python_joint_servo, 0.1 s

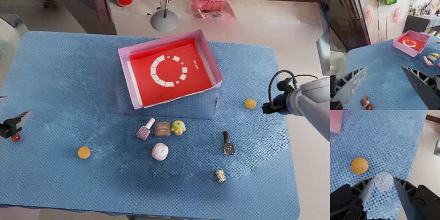R joints -19 -31 -16 -68 82 35 10, 489 -370 19, 32 12 -94, 34 -94 0, 40. L joints 138 -42 -133 -112 -40 26 -37, 363 392 194, 76 -33 -56, -40 -92 0, 83. Camera 103 -28 841, 39 3 -92, 6 -100 0
right.servo_j([-0.339, -0.547, -0.285, -1.185, 1.424, 0.613, 0.183])
right.gripper.move(0.040)
left.servo_j([2.411, -0.734, -2.320, -1.948, -0.705, 0.461, -0.648])
left.gripper.move(0.083)

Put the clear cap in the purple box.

right.servo_j([-0.323, -0.531, -0.282, -1.207, 1.422, 0.630, 0.181])
right.gripper.move(0.000)
